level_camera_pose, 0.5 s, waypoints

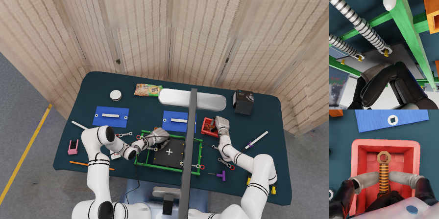R 312 1159 489, -33 94 9, 27 0 96, 12, tips 14 97 113, 4 114 148, -8 77 94, -25 82 78, -43 75 77. L 18 1146 359, 37 79 -48, 66 14 74, 0, tips 13 98 105, 43 105 136, 34 76 79, 51 74 70, 61 80 51. Camera 1205, 2 89 46, 100 -2 0
R578790372467594509527500596012t500500500i500500500m500500500r500500500l500500500 L504786340537579452566514574000t500500500i500500500m500500500r500500500l500500500

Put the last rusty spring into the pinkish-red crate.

R578789372467594508526501596026t500499503i500504501 L505786340537579451566514574000t500500501i500499499
